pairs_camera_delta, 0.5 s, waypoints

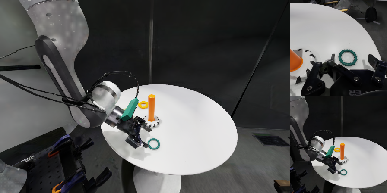R 21 200 477, 81 57 15, -18 48 -86, 88. Camera 454, -1 -87 -49

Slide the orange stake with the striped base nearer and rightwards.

position x=+21 y=+34 z=+19 rotation rx=+0.0 ry=+0.2 rz=-0.1
